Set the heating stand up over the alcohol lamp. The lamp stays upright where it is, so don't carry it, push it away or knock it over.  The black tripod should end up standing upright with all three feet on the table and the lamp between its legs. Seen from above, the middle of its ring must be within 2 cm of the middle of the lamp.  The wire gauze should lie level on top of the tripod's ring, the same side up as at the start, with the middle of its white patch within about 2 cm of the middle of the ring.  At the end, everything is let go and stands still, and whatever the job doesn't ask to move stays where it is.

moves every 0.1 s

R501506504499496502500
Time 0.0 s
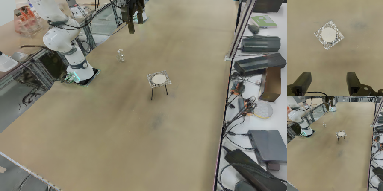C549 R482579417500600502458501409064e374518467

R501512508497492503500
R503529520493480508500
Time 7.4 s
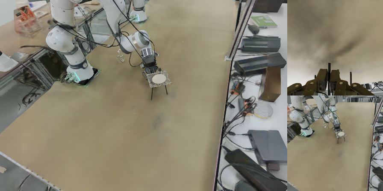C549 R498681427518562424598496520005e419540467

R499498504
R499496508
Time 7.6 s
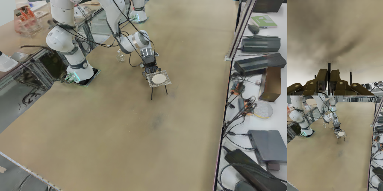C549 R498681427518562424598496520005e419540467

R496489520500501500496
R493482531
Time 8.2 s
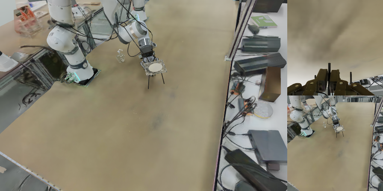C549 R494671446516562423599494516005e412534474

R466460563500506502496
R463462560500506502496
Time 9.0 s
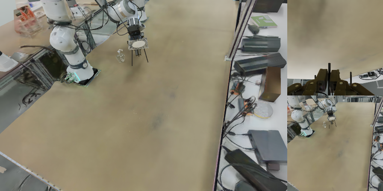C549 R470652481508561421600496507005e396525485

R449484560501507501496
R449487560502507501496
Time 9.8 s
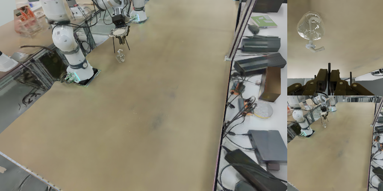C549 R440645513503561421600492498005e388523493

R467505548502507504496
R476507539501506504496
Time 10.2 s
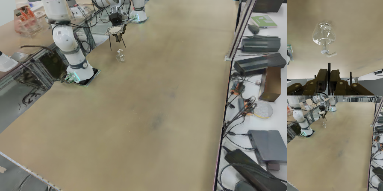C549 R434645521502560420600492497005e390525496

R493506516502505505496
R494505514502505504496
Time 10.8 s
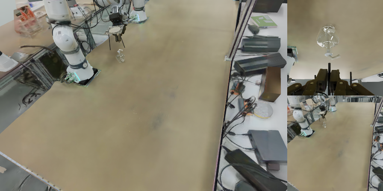C549 R433646523498562421600495493005e392526497

R499502505
R499501502
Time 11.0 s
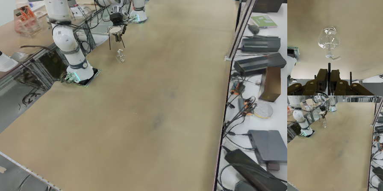C549 R432646524496562421600496492005e393527498

hold
R500499499
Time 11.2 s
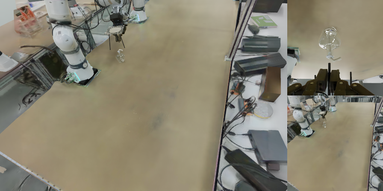C549 R432647525496562421600497492005e394527498

R500498498
R500498498
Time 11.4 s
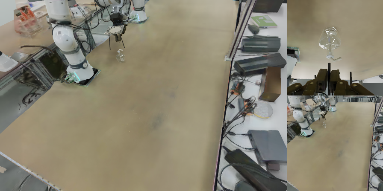C549 R432646525496562421600497492005e394527498

R501498498
R501498498
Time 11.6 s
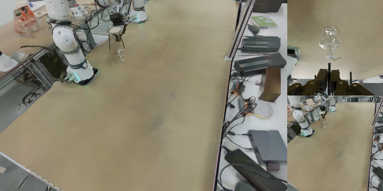C549 R432646525496562421600497492005e394527498

R501498498
R500498498
R500498498
R500498498
R499506501
R498513503
R497532504
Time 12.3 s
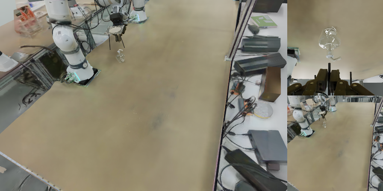C549 R432647525496562421600496492005e394527498

R497550505
R498566505
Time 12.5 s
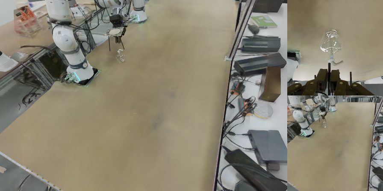C549 R431651525495562422599496490005e396529499

R502575504
R505575503
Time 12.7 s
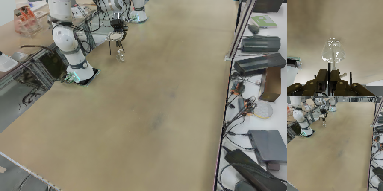C549 R430660525494563422599497490005e401532501

R506571502
R507560504
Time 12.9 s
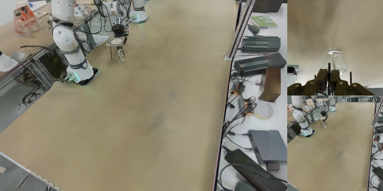C549 R429670525494562422599497490005e407537504

R508550506499497499496
R509538507499497498496
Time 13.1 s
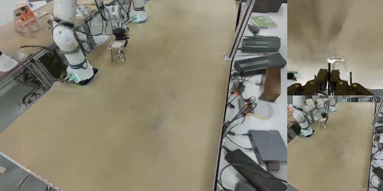C549 R429676525493562422599498489005e410540506

R510529507500497498496
R510521506500497498496
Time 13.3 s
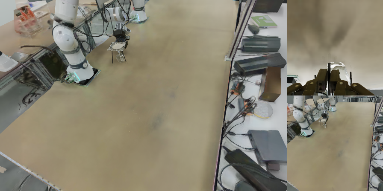C549 R429678525493562422599498489005e412542507

R509515505500496498496
R509512504500496498496
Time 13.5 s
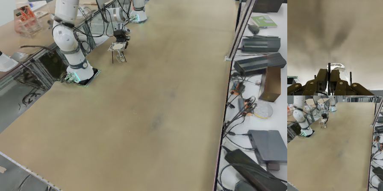C549 R429679525493562422599498489005e412543507

R508512503500496498496
R508512503499496498496
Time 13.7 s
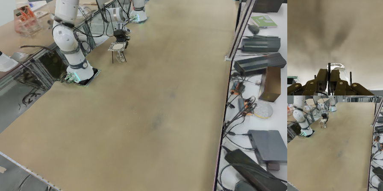C549 R430679525493562422599497489005e412543507

R508512503499496498496
R506511503499497499496
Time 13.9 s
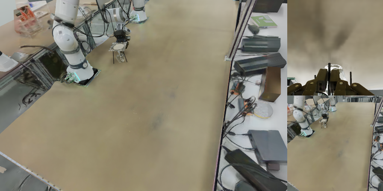C549 R431680526495562421600496491005e412544508

R503509503
R502506501
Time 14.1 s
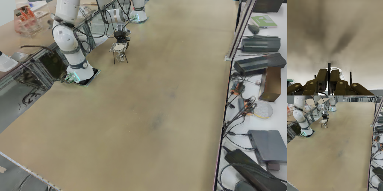C549 R431682526496561421600496492005e413545509

R502502500
hold
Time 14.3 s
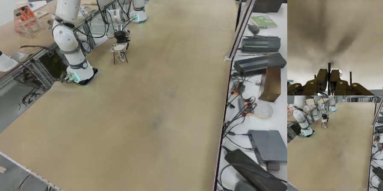C549 R431682526496561421600496492005e413545509

hold
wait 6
R501499500501500500519
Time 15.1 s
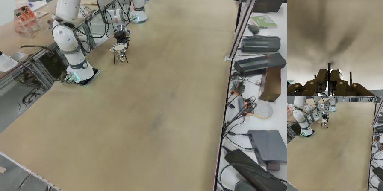C549 R431682526496561421600496492005e413545509

R501499500501500500519
R499499499501500500519
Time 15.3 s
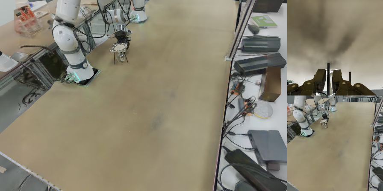C549 R432682526496561421600496492012e413545509

R497499499500500500510
R496499500
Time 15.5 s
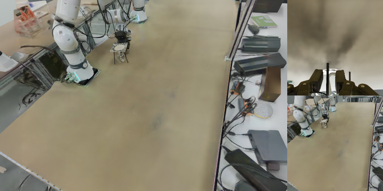C549 R432682526496562421600496492023e413545509

R496499500
R496499500
R496499500
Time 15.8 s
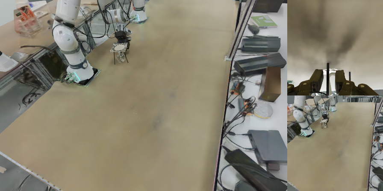C549 R432682526496562421600496492023e413545509

R496499499
R497499499
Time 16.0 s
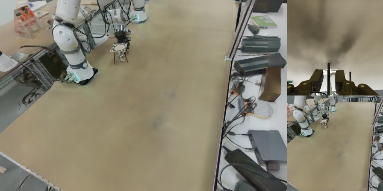C549 R432682526496562421600496492023e413545509

R498499499
R499499499
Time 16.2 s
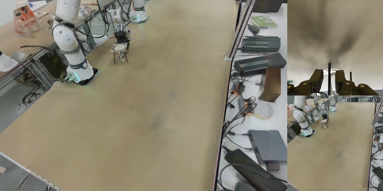C549 R432682526496562421600496492023e413545509

R500494506500500500540
R500488513500500500540
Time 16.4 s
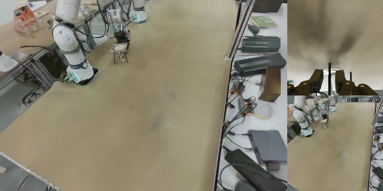C549 R431682527496562421600496492027e413545509

R501472534500500500540
R503457552500501500532
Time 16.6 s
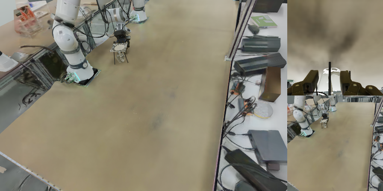C549 R432679530498562422600495494045e412545510

R503445567500501501524
R501441574500502502515
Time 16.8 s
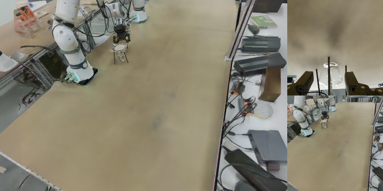C549 R433671539500562422600493494061e410544512

R499452562499502503506
R497465546499503504500
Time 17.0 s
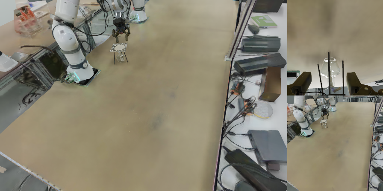C549 R434663549502563422599491495064e408544514

R496484526499503505500
R496497513499504506500
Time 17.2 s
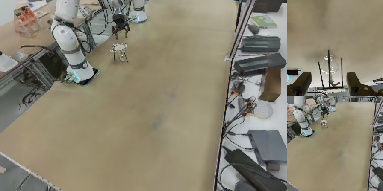C549 R434659553503563422599490495064e407544516

R496504505498504507500
R495506503498504507500
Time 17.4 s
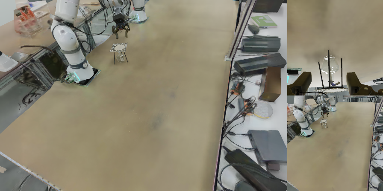C549 R434659553502563422599491495064e407545516

R495505503498504506500
R496504503499504506500
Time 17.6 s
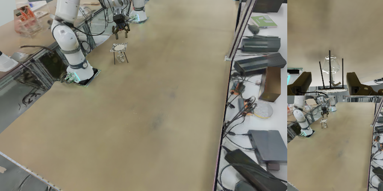C549 R433660553500562422600493494064e408546516

R497503504499503505500
R499502504500502503500
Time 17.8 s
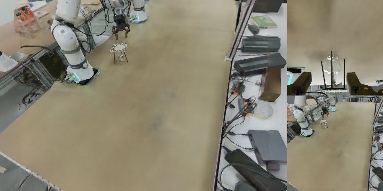C549 R433660553497562421600495493064e408547517

R499500503
hold
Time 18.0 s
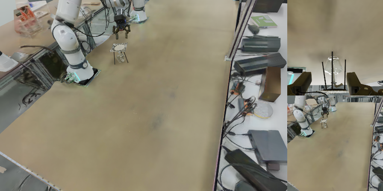C549 R433661554496562421600496492064e409548517

R499498500
R499498499
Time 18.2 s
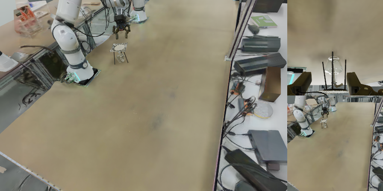C549 R433661554495562422600497491064e409548517

R500498499
R500498499
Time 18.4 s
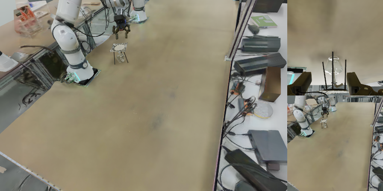C549 R433661554496562422600496492064e409548517

R500498498
R501498498
R501498498
R501498498
R501498498
R501498498
R500499498
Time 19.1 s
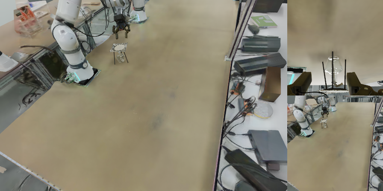C549 R433660554496562422600496492064e409548517

R500500497
R500501497
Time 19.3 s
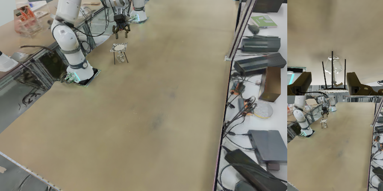C549 R433660554496562422600496492064e409547517

R500501498
hold
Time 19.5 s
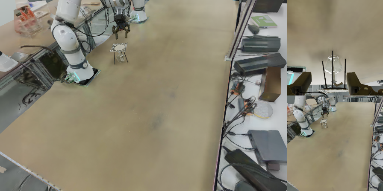C549 R433660553496562421600496492064e409547517

hold
hold
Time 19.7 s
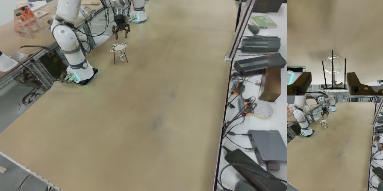C549 R433660553496561421600496492064e409547517

hold
hold
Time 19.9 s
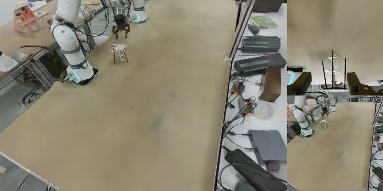C549 R433660553496561421600496492064e409547517

done
